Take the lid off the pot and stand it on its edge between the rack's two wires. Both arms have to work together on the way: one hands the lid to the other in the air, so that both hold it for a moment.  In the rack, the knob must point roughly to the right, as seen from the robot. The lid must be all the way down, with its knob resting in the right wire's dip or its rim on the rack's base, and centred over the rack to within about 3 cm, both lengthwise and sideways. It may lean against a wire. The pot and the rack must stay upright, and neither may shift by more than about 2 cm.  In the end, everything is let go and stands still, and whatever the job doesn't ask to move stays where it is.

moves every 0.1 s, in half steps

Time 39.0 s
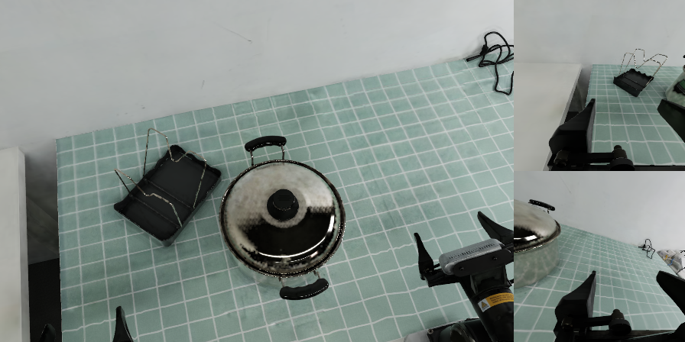C562 R582669315486534593593473524101 L441674279479533592597495524100

R485486500495492503472
R473474501491486504472
R451454506484476506485
R436442508480470507500
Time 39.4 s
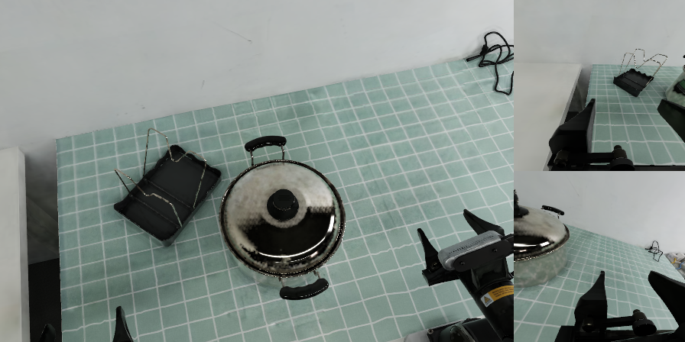C562 R578664315477539589591476534073 L441674279479533592597495524100

R422440513475466508500
R414442515473466508500
R403450516472466505500
R395454516470466503500
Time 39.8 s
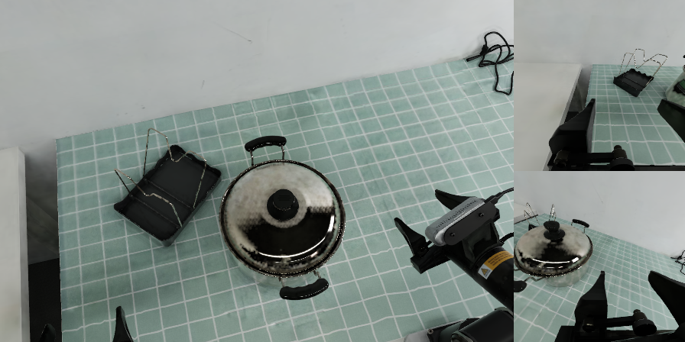C562 R563654316458550576583486554073 L441674279479533592597495524100

R385464514471468501500
R381470513471470499500
R378482508474470495500
R378488501477470494500
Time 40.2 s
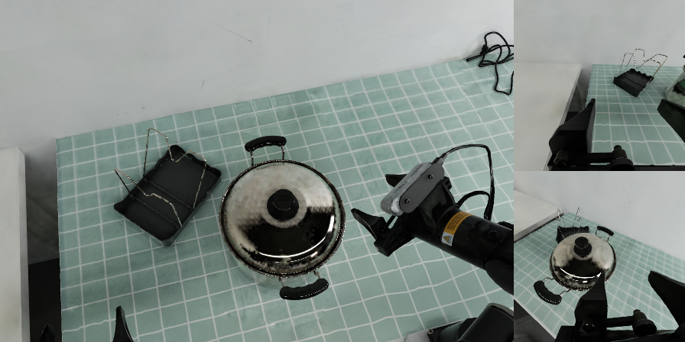C562 R543649318447561559571495570073 L441674279479533592597495524100

R373498490477472494500
R372504483477474494500
R395508481481480493500
R418510483487484495500
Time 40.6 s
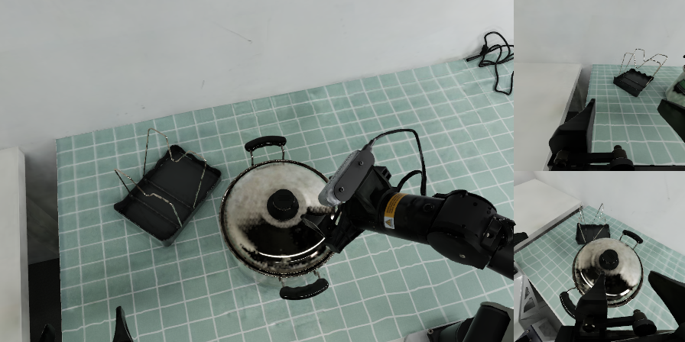C562 R524650316442570543560501580073 L441674279479533592597495524100

R454510488493490496500
R477504494496496499500
R490502497
R492500498
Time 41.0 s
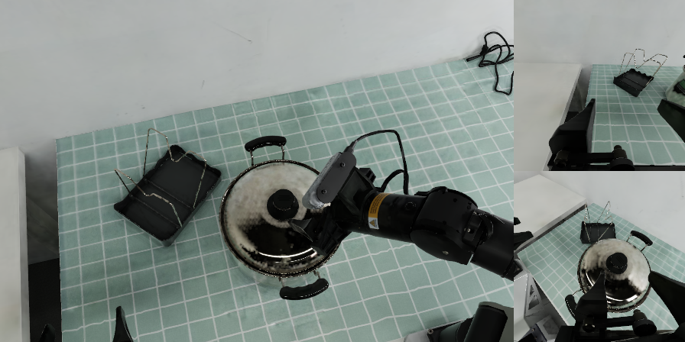C562 R520651314442571540558502581073 L441674279479533592597495524100

R494500498
R494500500
R494500500
R494498500
R494498500
R494498500
R496500499
R496500499
R496500499
R496500499
R483518508
R471536517
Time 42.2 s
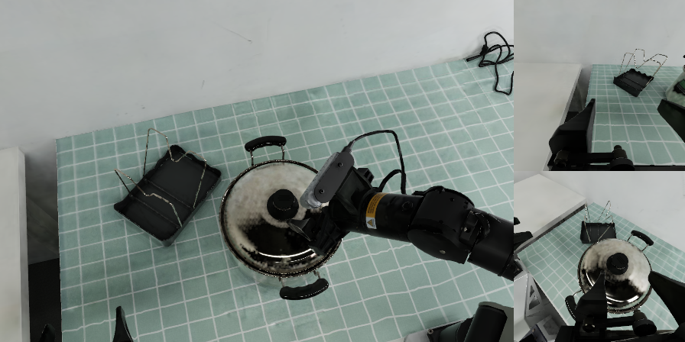C562 R519653315442571539558503581073 L441674279479533592597495524100

R460546525
R458552528
R462546525
R468538521
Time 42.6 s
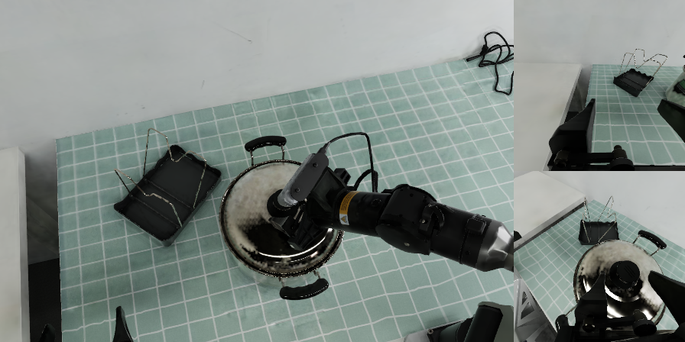C562 R512660319442572539558503582073 L441674279479533592597495524100

R478526515
R485518511
R492512506
R495506505
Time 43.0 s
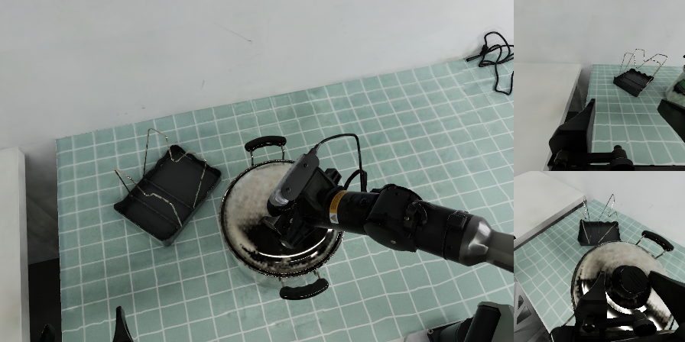C562 R510663320442572538558503582073 L441674279479533592597495524100

R497504503
R499504502
R499504502
R499504502
R499504502
R499504502
R499504502
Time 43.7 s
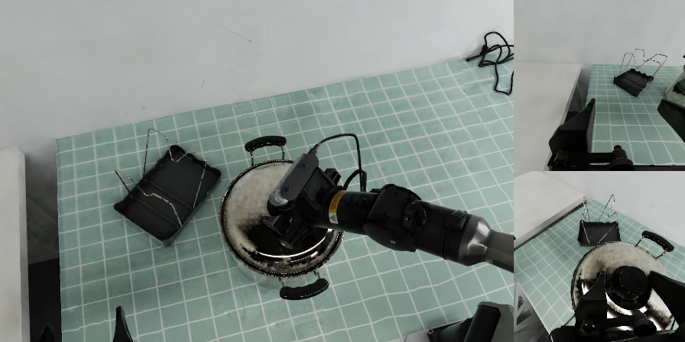C562 R510663320441571539558503582073 L441674279479533592597495524100

R499504502
hold
hold
hold
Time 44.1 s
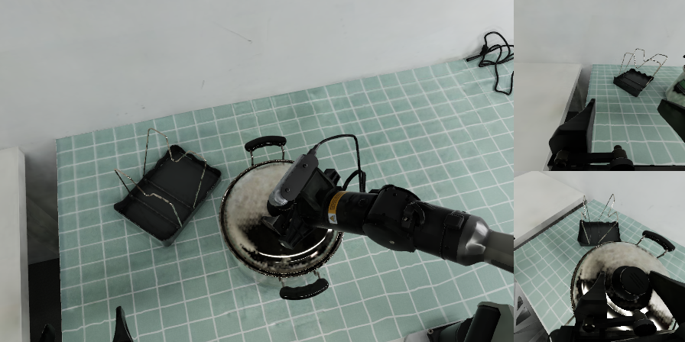C562 R510663320441571539558503582073 L441674279479533592597495524100

hold
hold
R500500500500500500460 L500500500500500500460
R500500500500500500460 L500500500500500500460
R500500500500500500460 L500500500500500500474
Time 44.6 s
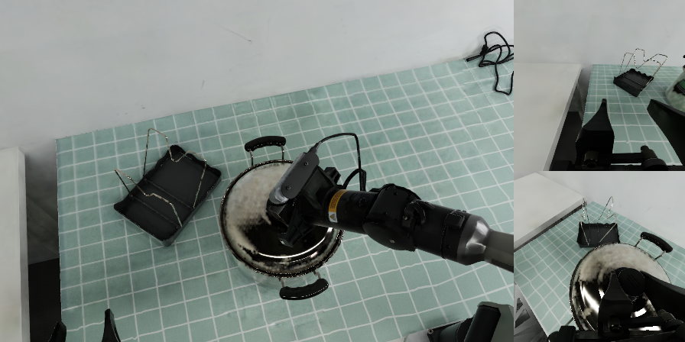C562 R510663321441570540558503581037 L441674279479533592597495524064

R503504497499500498461 L500500500500500500493
R503506495497500497466
R503506497497500497466
R503506497497500497466
R503506497
R503506495
R503506495
R503506497
R501484498498500499490
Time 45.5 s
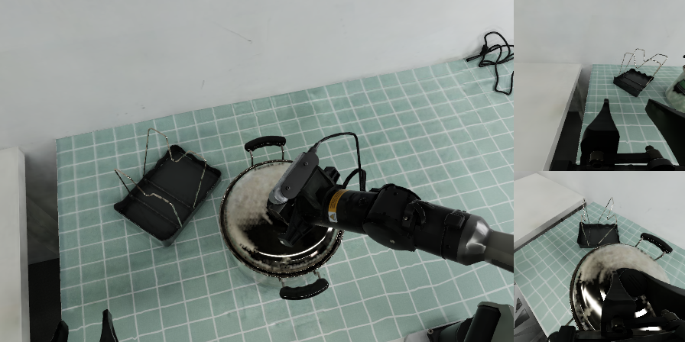C562 R510662321441570540558503581035 L441674279479533592597495524060

R498462499499502504490
R492424506490514516490 L509474504503504497500
R487388511482524530490 L516448508506508491500
R482378514473534539490 L531410516510514484500
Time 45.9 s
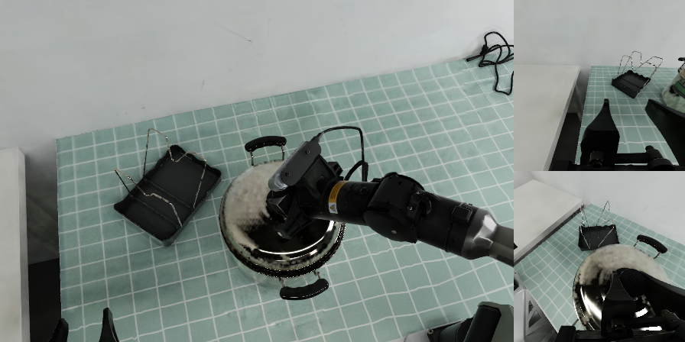C562 R509655322441571539564512576035 L443669280482532593597492522060

R480382513468536543490 L540384523512516476500
R483402510462538542490 L547372527511520472500
R483416508461536539490 L553372528510520468500
R482424506459536539490 L558376532506522462500
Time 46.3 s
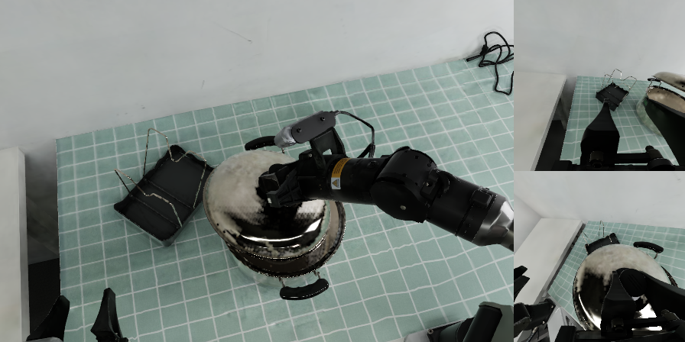C562 R507643325437568537574538556035 L451648284496528596597478510060

R480430507457534537490 L563380535504524460500
R480440507454534535490 L570384539499526454500
R478444507454532534490 L578390543494528451500
R476448504452532533490 L585402545488528449500
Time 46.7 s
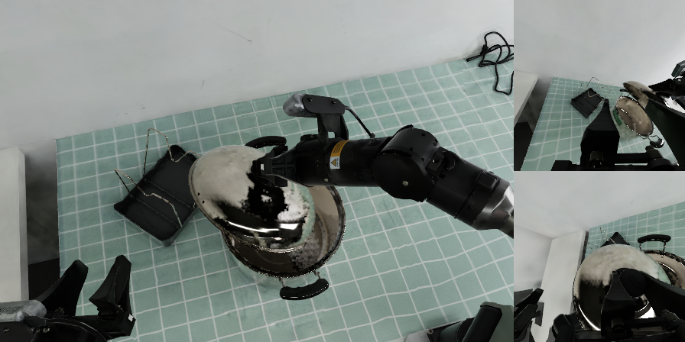C562 R504638327433567533575561527035 L463628290516527595590456497060

R476446504452532533490 L589414546484528448500
R476448504452532533490 L596430545478526449500
R476448504452530533490 L598442546474524450500
R474448504450528533490 L598458544469522453500
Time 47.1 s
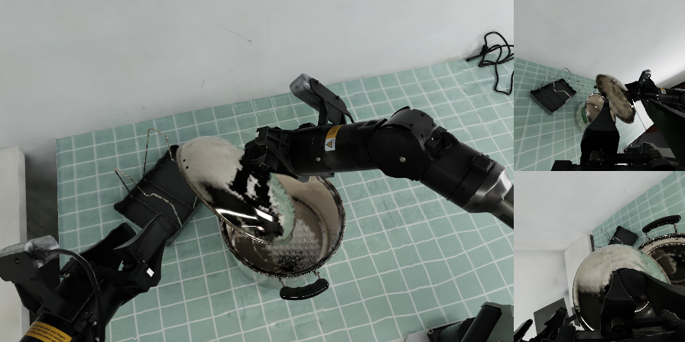C562 R502634329430566527567574495035 L479616296538530587573432492060

R474448504450528533490 L599470542465520458500
R477452502458524526490 L587482533468518465500
R481456501467520523490 L573490523473514470500
R487462501481512516490 L545494512484508481500
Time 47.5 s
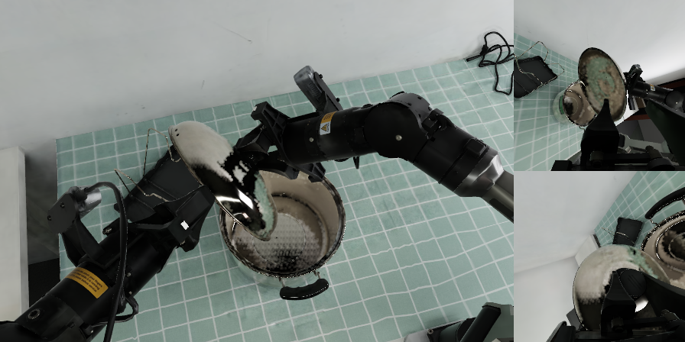C562 R499632330427564522557576469035 L492613301551536578559419498060

R492466500493506513490 L524494504492504490500
R494468500499502510490 L512494501497502495500
R496468501501500511490 L508492502
R496468501502500509490 L506492502
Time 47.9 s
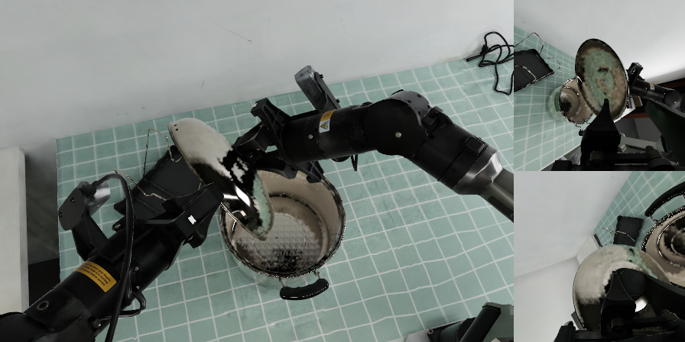C562 R499632330426564521556576465035 L494613302553537576557418500060

R496470499502500509490 L504492501
R496470499502500507490 L504492501
R496470499502500509490 L504494501
R496470499502500509490 L504492501
R496470499504500507490 L504492501
R496470499504500507490 L504494501
R496470499504500509490 L504494501
R496470499504500507490 L504494501
R496470499504500507490 L504494501
R496470499504500507490 L503494503
R496470499504500507490 L520494520501500496500
R496470499504500507490 L537496534503498495500
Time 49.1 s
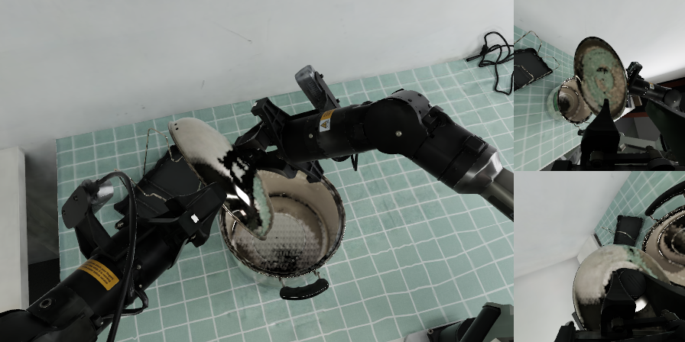C562 R499632330426564521555575465035 L496613302554537576557418500060

R496470499504500507490 L545500549504496493500
R496470499504500507490 L543500559508492494500
R496474499502500507490 L534500552508494494500
R498480499502500507490 L530498545508496494500
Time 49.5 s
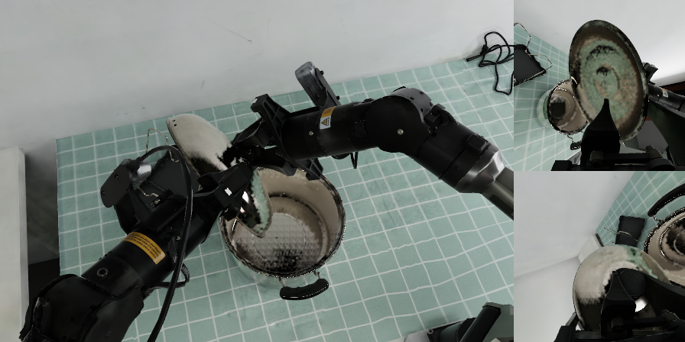C562 R499630331425563521554577466035 L502617311552537577555417502060

R499486498 L521492532507498496500
R499488498 L517490523505498495500
R501488498 L509490515
R501488498 L504488507
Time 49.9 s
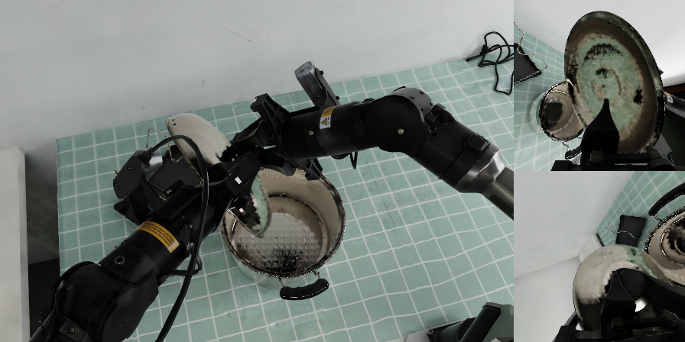C562 R499629331425562521554577465035 L504617314552535578554416502060

R501488498 L503488505
R501488498 L503488505
R501488498 L503488505
R500490500 L503488505
R500492500 L503488505
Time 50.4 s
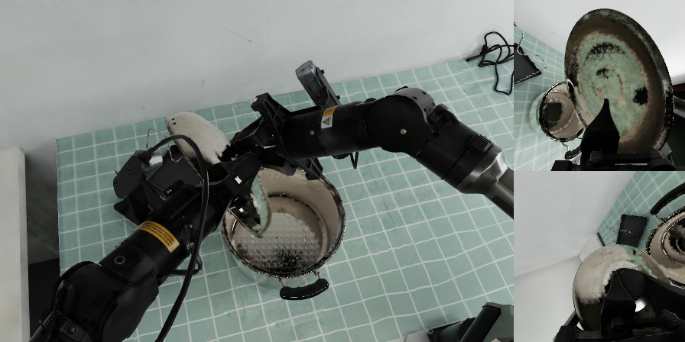C562 R499628330424562521553577466035 L504617314552535578554416502060

R499496502 L503488505
L503490503
L502494501
hold
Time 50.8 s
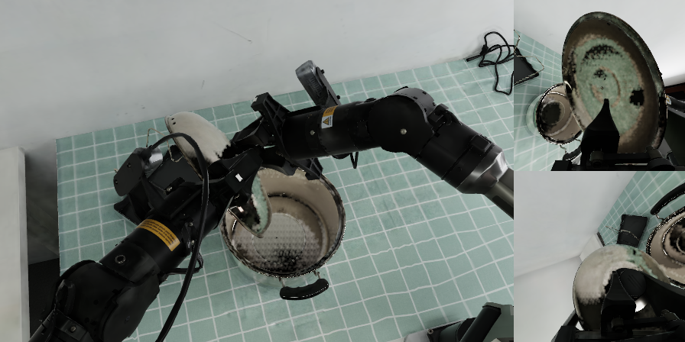C562 R499628330424561521553578466035 L505616315552533578553415501060

hold
hold
L501494498500500500460
L503488495500500500460
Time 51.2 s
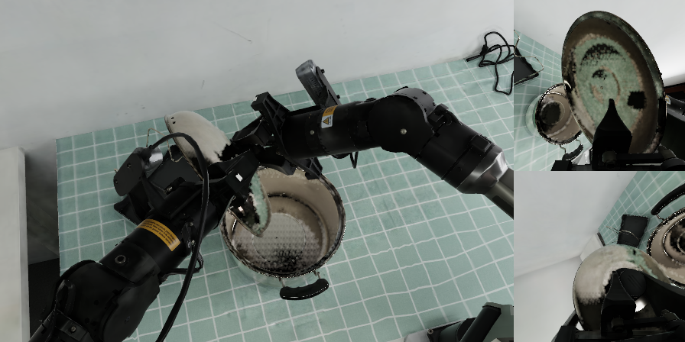C562 R498628330424561522553578466035 L505615315552533579553415500036

L503490495500500500460
L501496496499500502473
L501498496498500499486
L501496496497500495487
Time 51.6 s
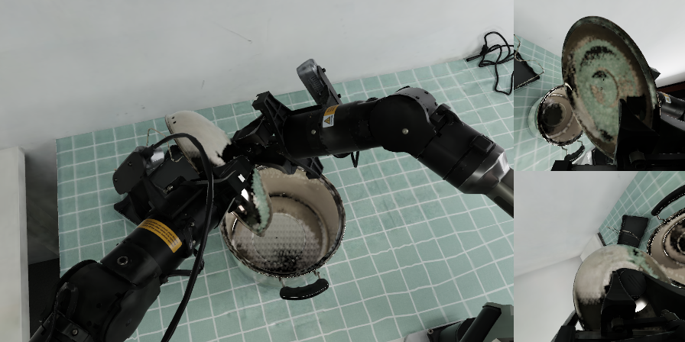C562 R499628330424561522553578467035 L505615315552533579556417499013

L501496496497500495487
L501496496
L501496496
L501496496
L501498496
L501496496
L501496496
L501496496
L501496496
L501496496
L501496496
L501496496
L501496496
R500502500498500499540 L501496496
R500502500498500499540 L501496496
R500502500501500498540 L501496496
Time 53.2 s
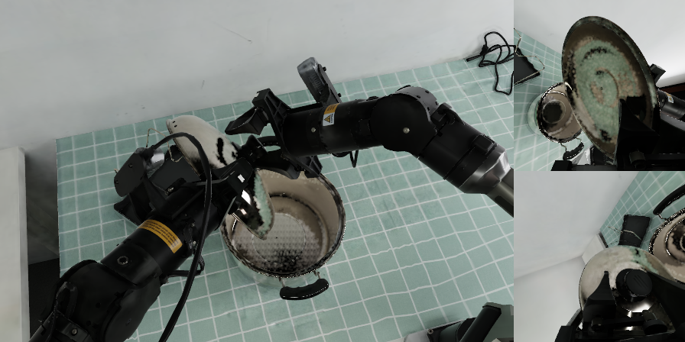C562 R498626331423559522551579466069 L505616314552535578554416502013

R502508499501498496539 L500492500
R503512497499498496524 L499490502
R505512497500496494509 L499490502
R505512495500496494500 L499490502
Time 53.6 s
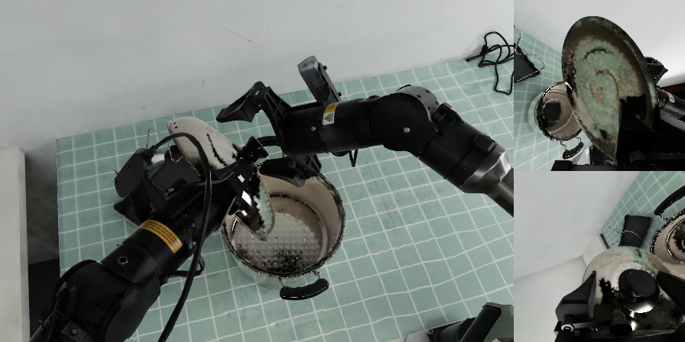C562 R498626331423559523550579466100 L505616314552535578554416502013

R505514495500496494500 L498490501
R505516495500496494500 L498490501
R503516495500496494500 L499490502
R503516495500496494500 L498490501
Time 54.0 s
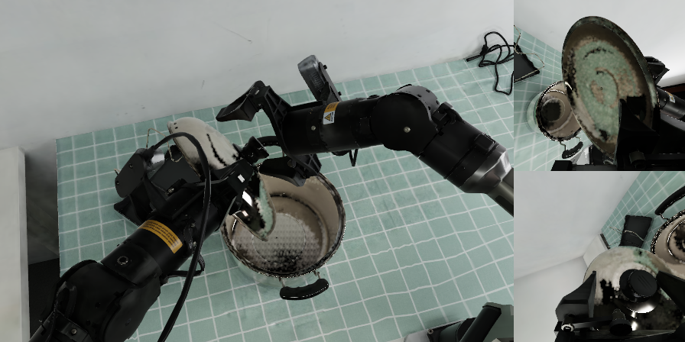C562 R498625331422559523550580466100 L505616314552535578553415502013

R529504491502496492500 L498490501
R555490487506496491500 L498490501
R593490485520498487500 L480496522502494507490
R618498485532498481500 L462500544499490512490
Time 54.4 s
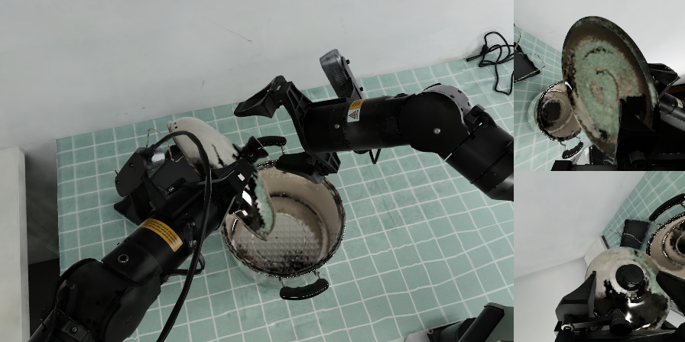C562 R504622331422557526549581468100 L505616314552536578553416503013

R620518490540498475500 L436508572495482519490
R615534495545498470500 L417512588492476525490
R602546497545498468500 L409518596489472528490
R595548502545498468500 L407522598486468531490
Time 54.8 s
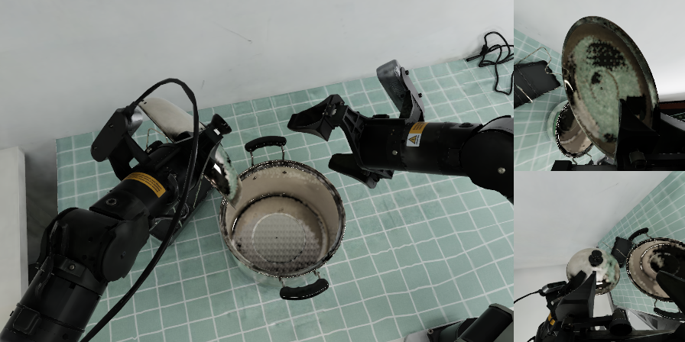C562 R524623329429557542558581489100 L492621330536548580562424518013

R576544503538498473500 L408524594485466535490
R559538503531498477500 L409526588483464535490
R537528501519498482500 L425522567486468529490
R521522499510498486500 L440516548489474526490
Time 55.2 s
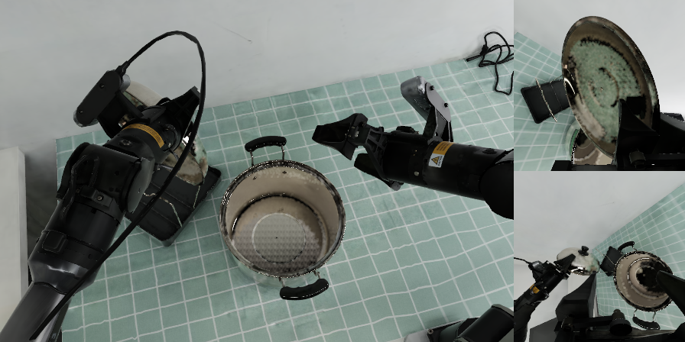C562 R532625329434555551564577501100 L480628345512561578569438538013

R513518499505498489500 L460504527495484517490
R509518498503498490500 L474494512501492511490
R509518496500498492500 L484488504505496505490
R509518496500498492500 L487486503505498505490
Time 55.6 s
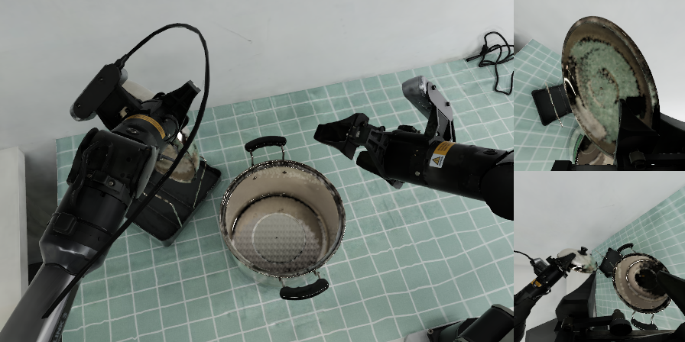C562 R532625330435555552565576502100 L477630347506564577569442543013

R507518496500496492500 L489486501505500505490
R508518494500496492500 L489486501505500505490
R508518494500496492500 L489488501505500505490
R508520494500498494500 L489488501505500505490
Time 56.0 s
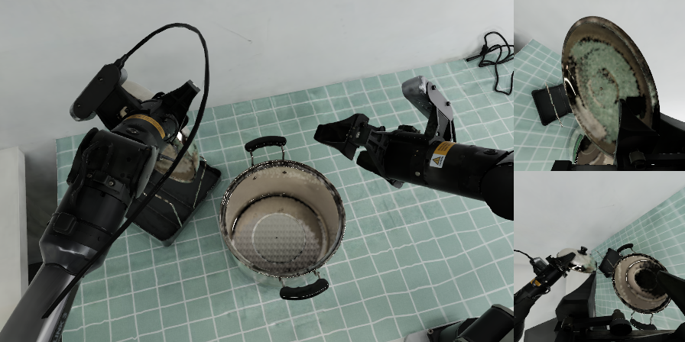C562 R532625330435555552565576503100 L477630347506564577569442543013

R507520496498498493500 L489488501505500505490
R507518496498498493500 L489488501505500505490
R507516496500498494500 L489486501505500505490
R505516495500498494500 L491488502505500505490
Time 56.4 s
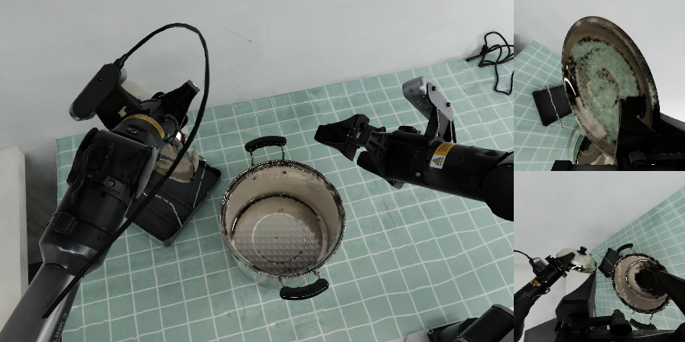C562 R532626330435555552565576502100 L476630347505564577569442543013

R505516495500498494500 L494488500
R505516495498498493500 L496490501
R508518494498498491500 L496490501
R508518494498496491500 L496490501
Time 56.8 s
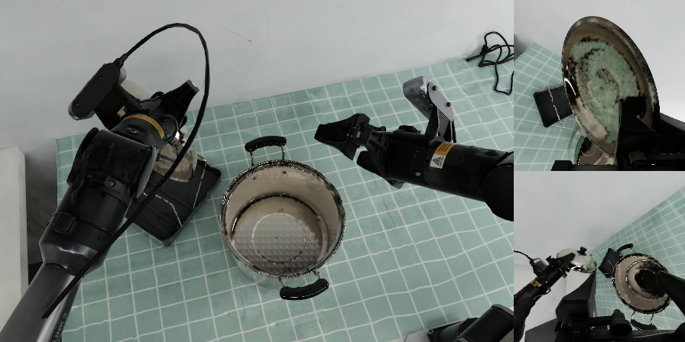C562 R532626330435555552565576502100 L476630347505563577570443543013

R506518493498496493500 L496490501
R506518493498496491500 L496490499
R506518493498496491500 L496490499
R506518493498498491500 L498490499
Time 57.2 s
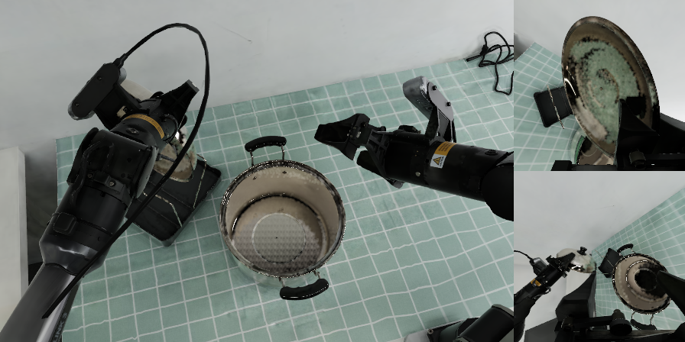C562 R532625330435554552565576502100 L476630347505563577570443543013

R506518493498498491500 L498490499
R506518493498498493500 L498490499
R506518493498496491500 L498490499
R506518493500496492500 L498490499
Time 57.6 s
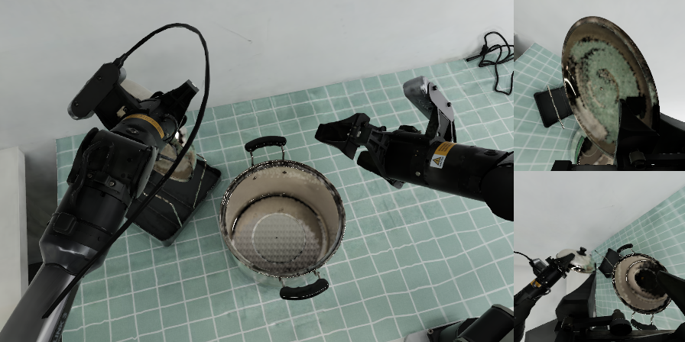C562 R533626330435555553565576502100 L476630347504563577570443543013

R506518493500496492500 L498492499
R506518493500496492500 L498492499
R508518494500496492500 L498494499
R506518493500496492500 L500496500
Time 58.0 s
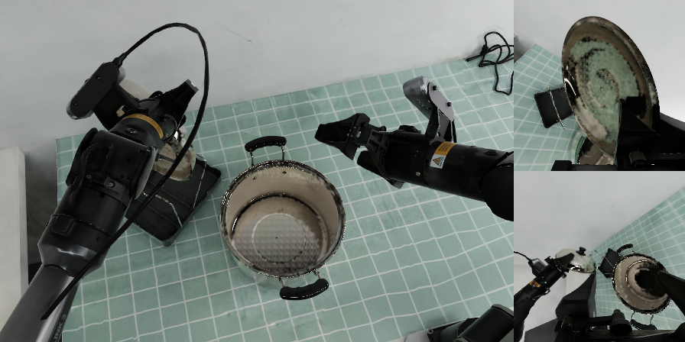C562 R533626330435555553565576502100 L476629347504563578570443542013

R506518493498496491500 L500496500
R506518493498496493500
R506518493498496493500 L500496500
R506518493498496491500
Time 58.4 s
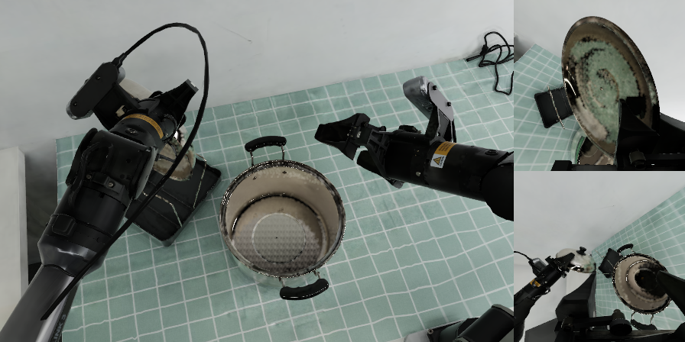C562 R532625330434554552565576502100 L476629347504563578570443542013

R506518493498496491500
R506518493498496491500
R506518493498496491500
R506518493498496491500
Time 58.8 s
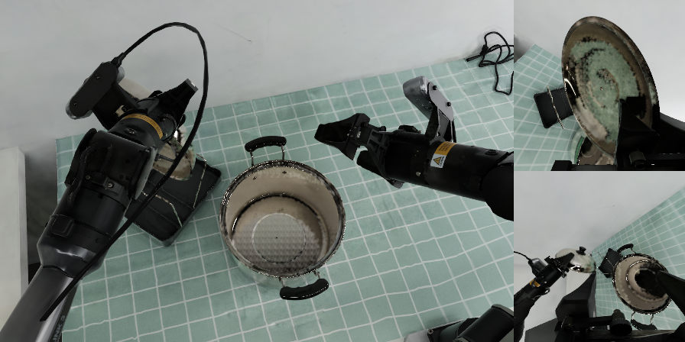C562 R532625330434555552565576502100 L476628347504562578570443542013

R506518493498496491500
R505518495498498493500
R505514497
R504510499
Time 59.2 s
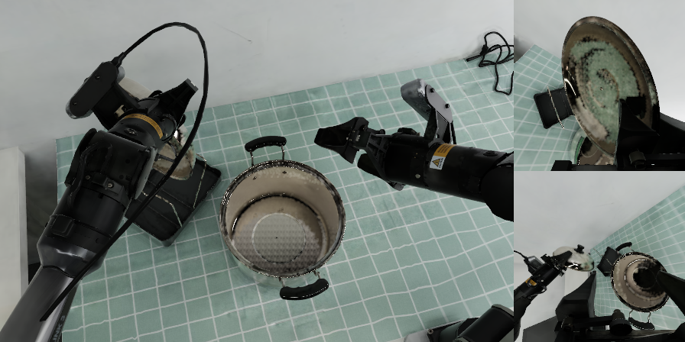C562 R533627329435556551566575503100 L476628347504562578570443542013

R504508499
R504508499
R504508499 L498524499
R502506499 L495546497
R502506499 L493576494
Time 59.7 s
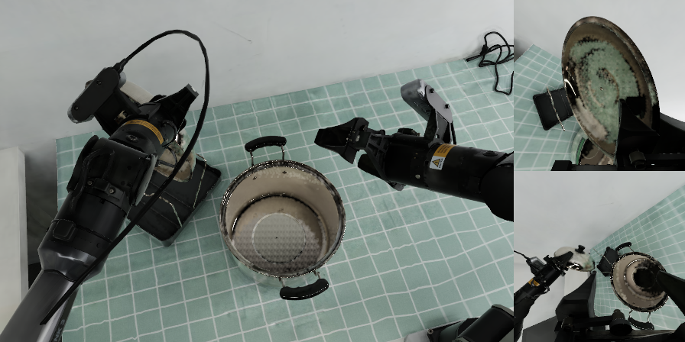C562 R533627329435556551567575502100 L476632347505561579571443540013

R502506499 L491596494499498498490
R502506499 L491604496501498496490
R502506499 L493604496
R502504499 L496600499503500495490
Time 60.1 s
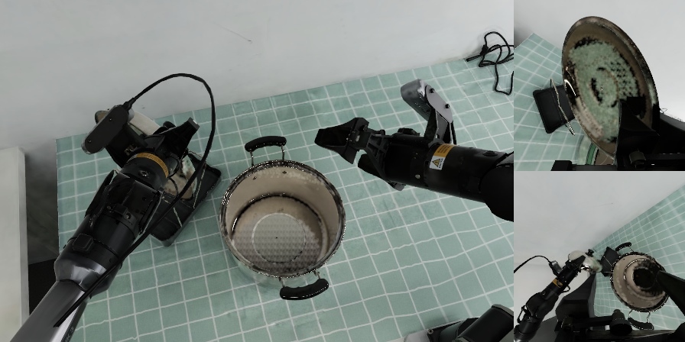C562 R533627329435556551567575502100 L474648345505561579571442540013

R502506499 L498600499
R502506499 L501588502
R502504499 L501580502
R502504499 L502564501
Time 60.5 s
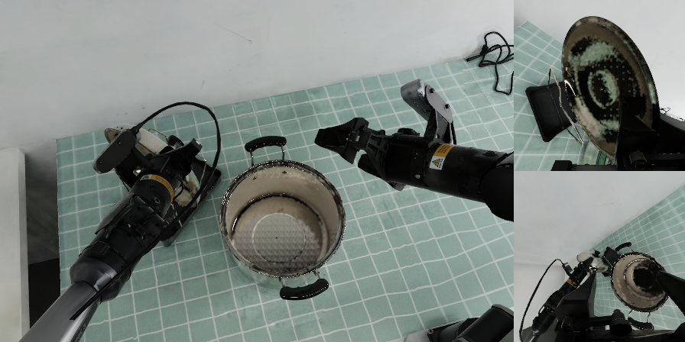C562 R533627329435556551567575502100 L474660346507558581570440538013

R502506499 L500552500497498497490
R502504499 L499538498
R502504499 L499528498
R502506499 L495524497
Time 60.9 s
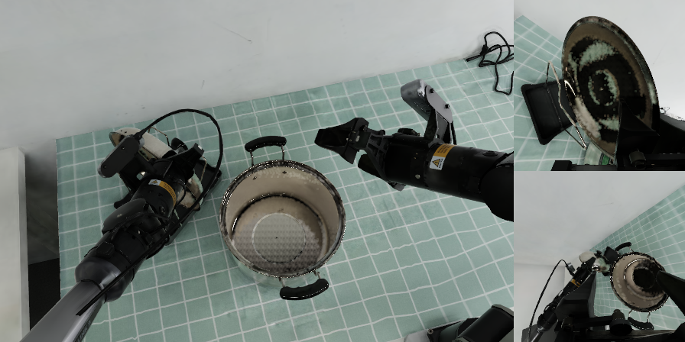C562 R533627329435556551567574502100 L475662346508557582570438537013

R502504499 L495524497494496500490
R502504499 L495524497494496500490
R502504499 L495524497494498500490
R502504499 L495524495494498500490
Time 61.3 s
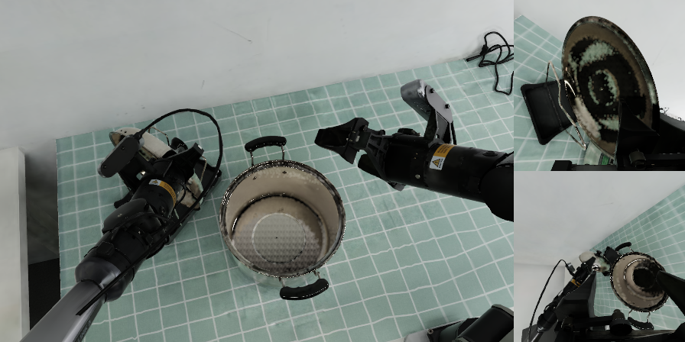C562 R533627329435556551567574502100 L475662346508557582570438536013

R502504499 L495524495494498500490
R502504499 L495524495494496500490
R502504499 L493524496494496500490
L493522496494496500490
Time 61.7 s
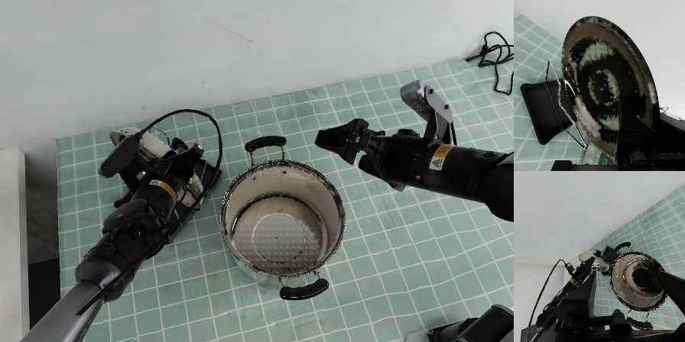C562 R533628329435557551567574502100 L475662346508557582570438536013

L495522495494496500490
L495524495493496502490
L493524494494496500490
L495516497496498501540
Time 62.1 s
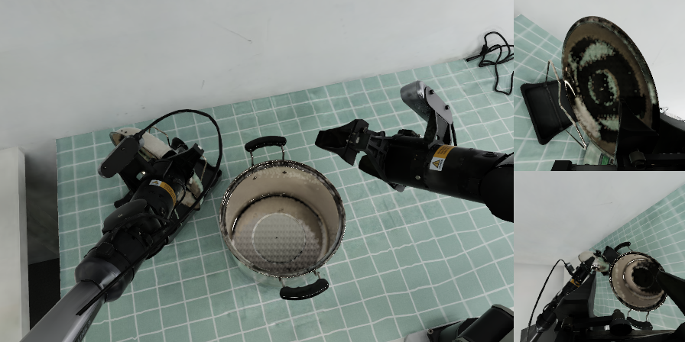C562 R533628329435557551567574502100 L475662346509557582570438536017

L496508499498498501540
L497508497498498501536
L493512496496496501516
L491516496494496500500
